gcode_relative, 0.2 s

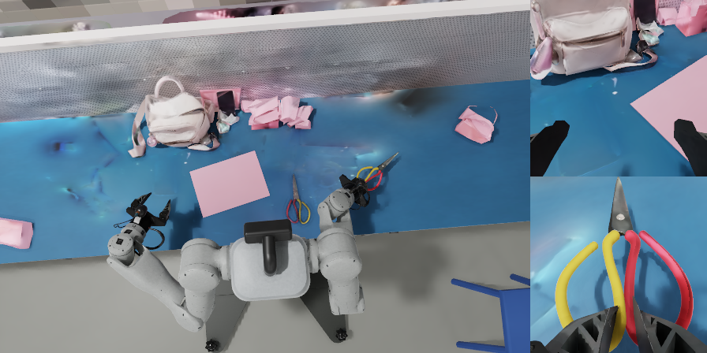R 277 -403 65, 43 -64 -64, -83 -56 0, 15. L 257 396 172, 75 -33 -57, -40 -92 1, 82. Camera -6 -7 1615, 21 0 -98, -8 -100 -2

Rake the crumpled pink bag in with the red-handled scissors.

T1 G91 G1 X1.1 Y-49.0 Z16.5 A-1.2 B-0.9 C0.7 S0.0
